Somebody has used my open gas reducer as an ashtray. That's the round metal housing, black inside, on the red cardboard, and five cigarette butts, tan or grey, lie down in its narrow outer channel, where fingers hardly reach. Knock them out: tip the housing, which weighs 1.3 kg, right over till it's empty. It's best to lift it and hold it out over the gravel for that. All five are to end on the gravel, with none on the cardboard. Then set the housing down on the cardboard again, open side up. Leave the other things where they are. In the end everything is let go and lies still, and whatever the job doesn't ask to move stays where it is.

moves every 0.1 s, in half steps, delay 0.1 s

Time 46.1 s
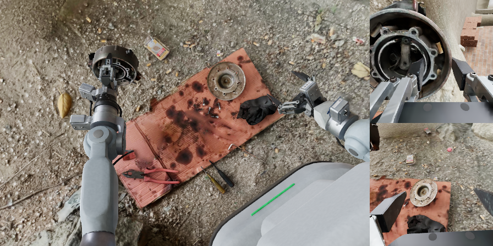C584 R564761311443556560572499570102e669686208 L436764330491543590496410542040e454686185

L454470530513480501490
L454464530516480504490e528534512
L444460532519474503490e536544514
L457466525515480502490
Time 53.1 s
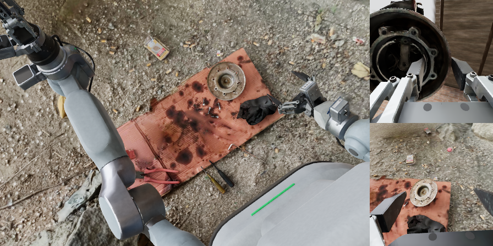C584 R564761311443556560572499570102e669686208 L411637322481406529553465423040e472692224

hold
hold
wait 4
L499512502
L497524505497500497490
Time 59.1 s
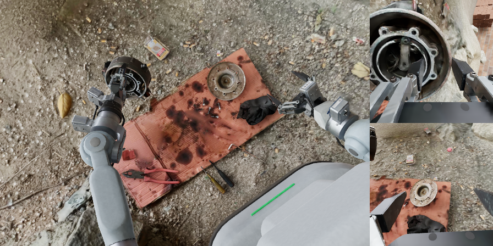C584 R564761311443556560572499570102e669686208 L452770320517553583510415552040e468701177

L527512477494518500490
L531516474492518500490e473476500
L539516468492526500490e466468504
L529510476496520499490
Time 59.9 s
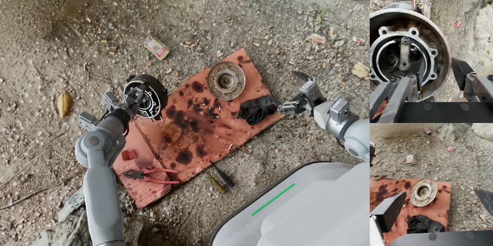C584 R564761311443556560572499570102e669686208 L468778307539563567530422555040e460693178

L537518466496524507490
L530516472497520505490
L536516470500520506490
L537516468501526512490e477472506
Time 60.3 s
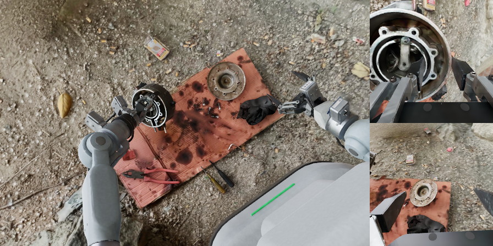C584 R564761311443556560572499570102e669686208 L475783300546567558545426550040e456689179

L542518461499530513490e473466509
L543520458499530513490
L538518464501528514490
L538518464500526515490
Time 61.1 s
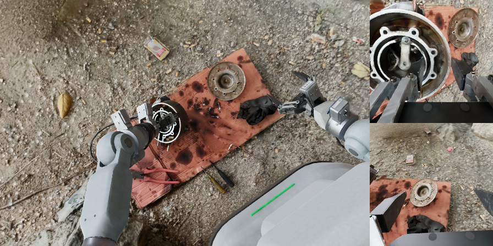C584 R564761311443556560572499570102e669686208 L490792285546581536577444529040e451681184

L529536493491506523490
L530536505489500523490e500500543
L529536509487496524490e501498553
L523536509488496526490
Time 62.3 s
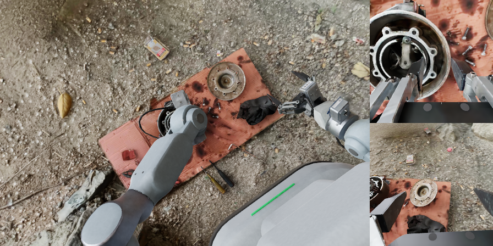C584 R564761311443556560572499570102e669686208 L501807290501598518591492540040e460689209

L494522491491496515490
L493522496492496516490
L494516493494498510490e512502524
L494518493494496510490e514502523
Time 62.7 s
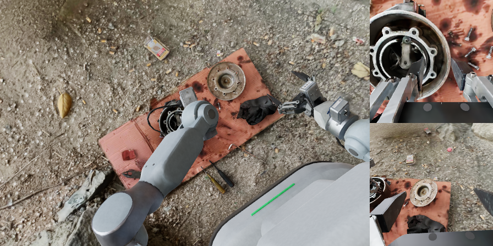C584 R564761311443556560572499570102e669686208 L502809290493599514591501541040e465691214

L492520494493496514490
L494518491495498512490
L489514490497498505490
L489512488
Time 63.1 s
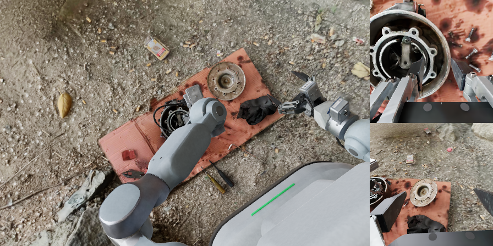C584 R564761311443556560572499570102e669686208 L502810291489599512591505541040e466691217

L489512488
L489512488
L487512489
L488510493
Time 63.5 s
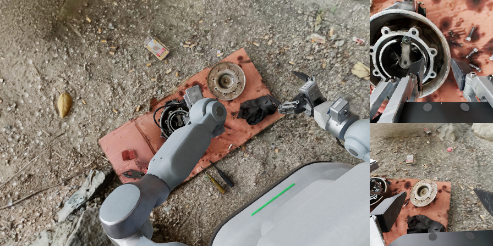C584 R564761311443556560572499570102e669686208 L503810290489599512591505542040e466691217

L488508493
L488508493
L488506493
L488506493
L488508493
L488508493
L488506493
L488506495
L488508493
L493502496499498502515
L495498497499498502515
L497484497499496502513
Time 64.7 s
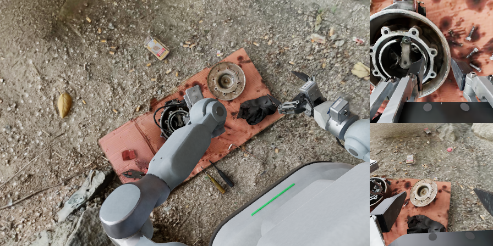C584 R564761311443556560572499570102e669686208 L502810290488599512590506542049e466691217

L504474493498492500505
L503474487500480498500
L499478480501468496500
L495488470501464496500
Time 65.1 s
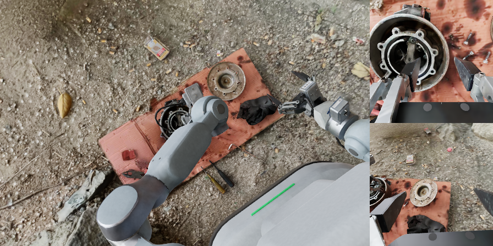C584 R564761311443556560572499570102e669686208 L501804290487598512582504557053e465691214

L494496468500462494500
L492500467500462494500
L487500466501462496500e503522454
L489502464501462496500e505522453
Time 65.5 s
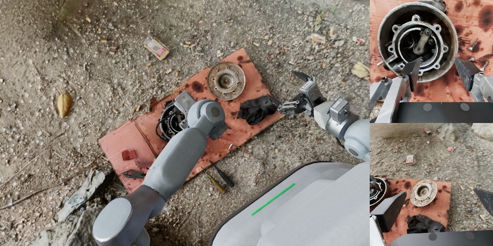C584 R564761311443556560572499570102e669686208 L499802286487598511566500575053e464693208

L491506465500462494500
L491506465500462494500
L490506467500462494500
L491506465500462494500
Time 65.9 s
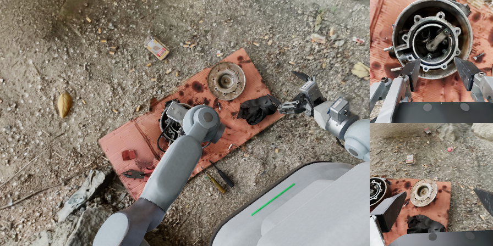C584 R564761311443556560572499570102e669686208 L496802281487599511540495592053e465697199

L492506467501460496500
L494508467499460494500
L496508468499464494500
L496506476499478496500
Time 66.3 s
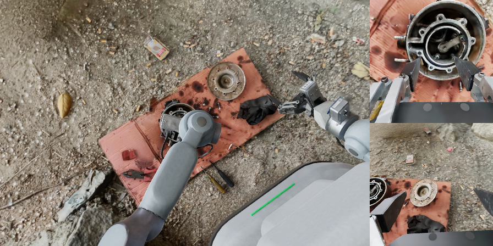C584 R564761311443556560572499570102e669686208 L493802278487599510515492599053e466698194

L500508475499482496500
L498508476499476496500
L498508476499474494500
L499508478499474494500
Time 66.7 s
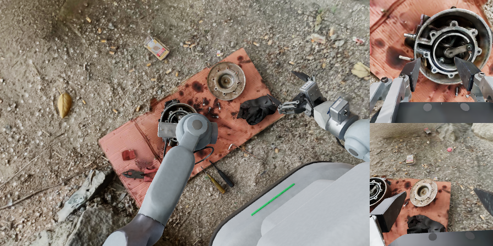C584 R564761311443556560572499570102e669686208 L492803276488599509498491600053e466700191

L496508476499474496500
L501508477499480496500
L504508483499490496500
L505506486
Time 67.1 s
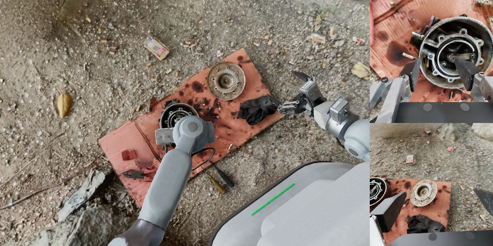C584 R564761311443556560572499570102e669686208 L491803274488599509487489599053e467700188

L505506486
L507506488
L507508488
L505508488
L504506491
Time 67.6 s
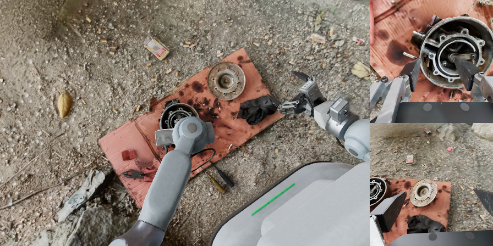C584 R564761311443556560572499570102e669686208 L492803273489599509486490599053e467701188

L502504493
L501502496
hold
hold
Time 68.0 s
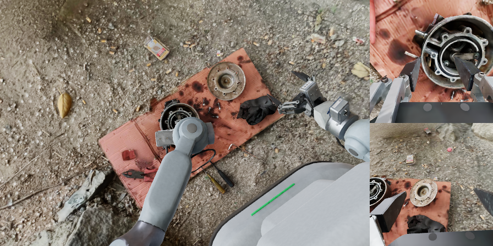C584 R564761311443556560572499570102e669686208 L492804273489599508486490599053e467701188

hold
L502502500498502500475
L504504499498502500475
L507508504500502500482
L508512508500504502495
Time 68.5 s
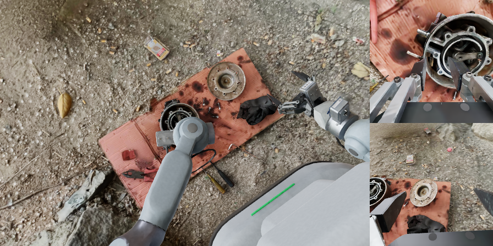C584 R564761311443556560572499570102e669686208 L492805272489599507487492599030e468701188

L506516507
L503516505500504500500e516512498
L499514502e514512497
L499514502500502500500
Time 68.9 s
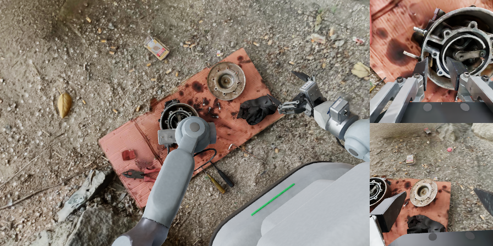C584 R564761311443556560572499570102e669686208 L493808273489599507490492599029e470703189

L495514505
L495510505
L499504504
L501500504
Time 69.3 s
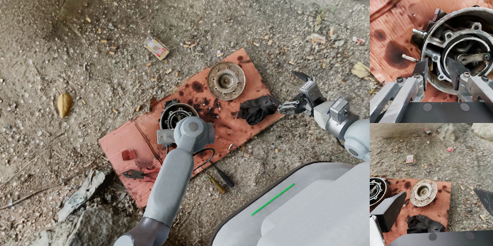C584 R564761311443556560572499570102e669686208 L492810273489599507490492599029e471703189

L501500504
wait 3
L501500506
L501502506
L500506506
L497508505
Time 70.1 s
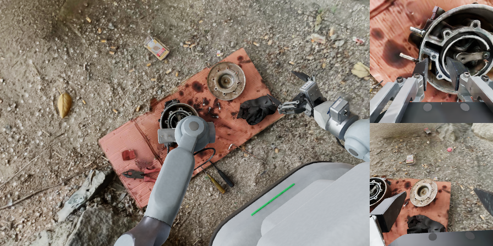C584 R564761311443556560572499570102e669686208 L493810274489599507491492599029e471704190

L499508504
L499508502500496500500
L502504501502488500500
L506502500502482500500
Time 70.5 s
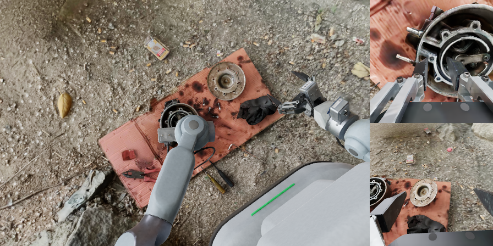C584 R564761311443556560572499570102e669686208 L492811275488599507485491599029e473705190

L510502500501480498500e529522485
L515502500503478495500e535526483
L516504500503478495500
L517502502503480497500
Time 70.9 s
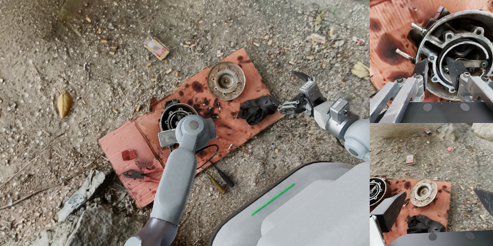C584 R564761311443556560572499570102e669686208 L493812275488599507470490595029e477708188

L515502502501490498500
L515502500e516510496
L513502501e514508497
L513502501
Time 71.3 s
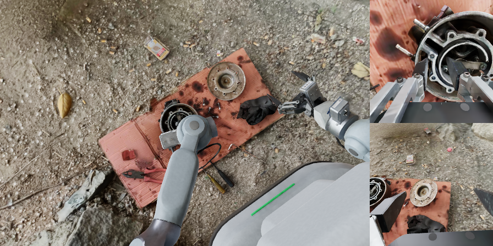C584 R564761311443556560572499570102e669686208 L493812275488599507467489594029e479709187

L513502501
L513502501
L513502501
L513500501
L513500501
L513502501
L513502501
L513500501
L513500501
L514500499
L517498496
L520498499
L518502500e523514494
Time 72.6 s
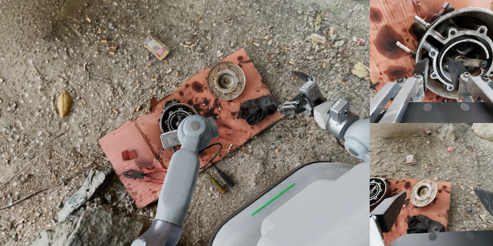C584 R564761311443556560572499570102e669686208 L495811275488599508467489594029e480710186

L515502500e527516493
L510502500
L508486498
L507472494498504500500
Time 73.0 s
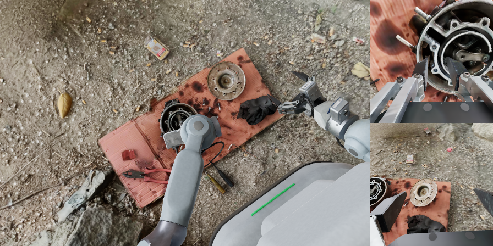C584 R564761311443556560572499570102e669686208 L497811275489599507468490594029e482711186

L505464503498520500500
L506462509498532500500e486492503
L506470515497536503500e488492511
L508482516497536503500
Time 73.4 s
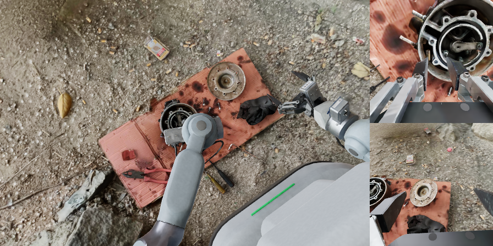C584 R564761311443556560572499570102e669686208 L498805275489599507486492599029e480710187

L507488519497538503500
L504490516497538503500
L502492516497538505500
L502494518495538505500
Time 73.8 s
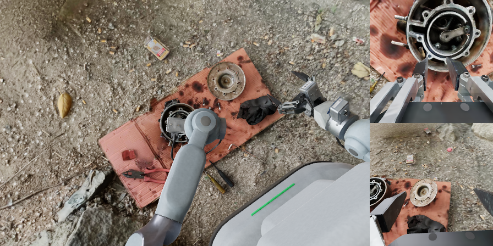C584 R564761311443556560572499570102e669686208 L500803279489599508518494598029e476707192

L504496517495538503500e478480536
L505494519497538503500e476478535
L500496516497538505500
L501498514495538505500
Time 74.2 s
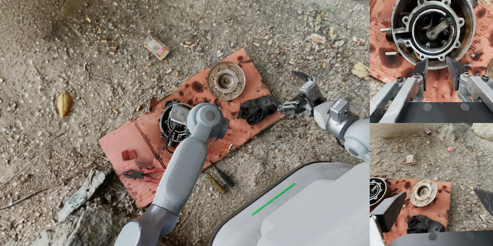C584 R564761311443556560572499570102e669686208 L501802282489599507541498591029e473704198

L504498517495538505500
L503498520497538503500
L500498518497538503500
L500498515497536505500
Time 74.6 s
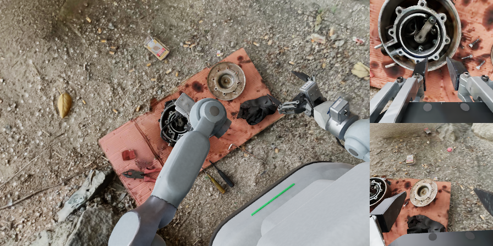C584 R564761311443556560572499570102e669686208 L503802286489599507568502574029e471701203

L501498512499522502500
L500500510499522502500
L501500512497530503500e487478530
L501498512497522503500e488480528
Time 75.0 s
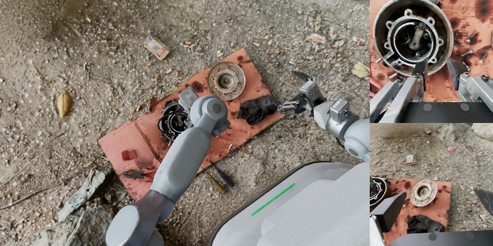C584 R564761311443556560572499570102e669686208 L504802287489599508579504561029e470699207

L499496513497522503500
L500498510497530503500
L500498508499520502500
L497500505
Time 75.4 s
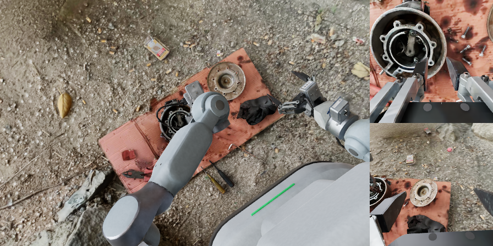C584 R564761311443556560572499570102e669686208 L504802289489599507588506548029e469697211

hold
hold
hold
hold
L499502502502500500524
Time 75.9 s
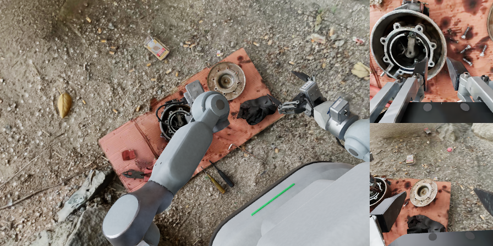C584 R564761311443556560572499570102e669686208 L504802290489599508588506547032e469696211

L498504500502500500524
L495514497500500500518
L493522498500500500505e497492511
L495528497e500492515
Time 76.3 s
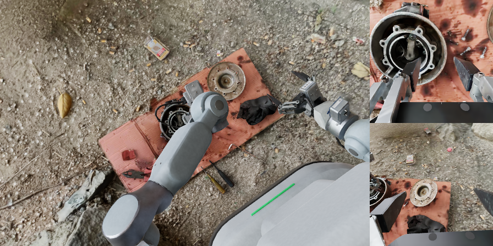C584 R564761311443556560572499570102e669686208 L503804290489599508588506547052e469696212

L494524501
L495522503
L496514501
L500514498
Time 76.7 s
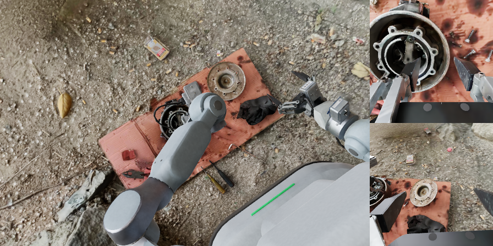C584 R564761311443556560572499570102e669686208 L502808290489599508588506548052e469696214

L501516498
L500518498e500496510
L500518498e501494512
L498512500
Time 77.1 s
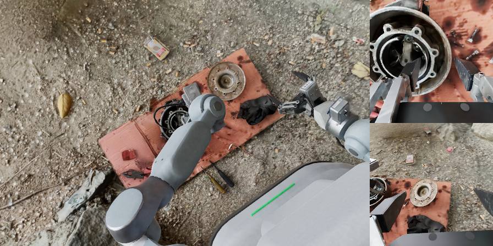C584 R564761311443556560572499570102e669686208 L502811290489599508588506547052e470696214

L498506500
hold
hold
hold
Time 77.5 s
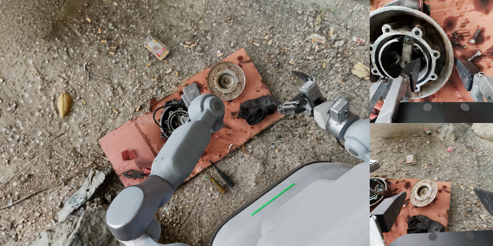C584 R564761311443556560572499570102e669686208 L502812290489599508588506547052e470695215

L502500501500502500460
L502500501500502500460
L500500500500500500460
L498498500500500500461
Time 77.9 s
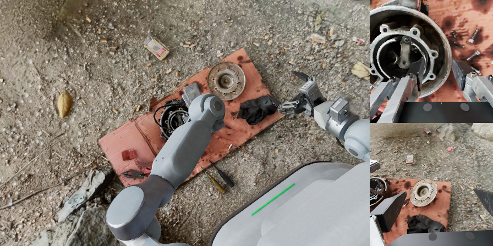C584 R564761311443556560572499570102e669686208 L502812290489599508588506547040e470695215

L498498500500500500461
L498498500500500500461
L498496499501500498490e488488503
L498494499503500495490e484484500
L494488500506502490490
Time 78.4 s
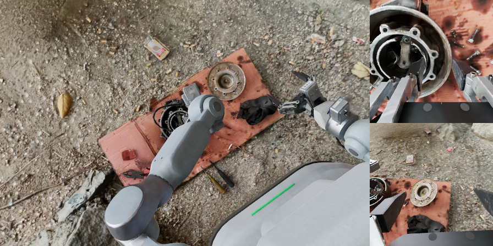C584 R564761311443556560572499570102e669686208 L502812290491599509588504547040e468694214

L493482498507502486490
L489474497512502481490
L487470499515504476490
L484466502516504471490
